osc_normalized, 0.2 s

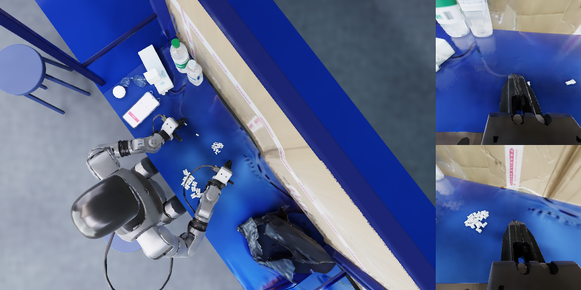R 323 -92 28, 83 36 -43, 39 -92 -1, 0. L 268 173 8, 89 15 -43, 17 -99 1, 0. Camera 294 -46 1003, 3 4 -100, 81 -59 0

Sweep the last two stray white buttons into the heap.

[0.000, 0.000, 0.000, 0.000, 0.000, 0.000, 1.00, 0.000, 0.000, 0.000, 0.000, 0.000, 0.000, 1.00]
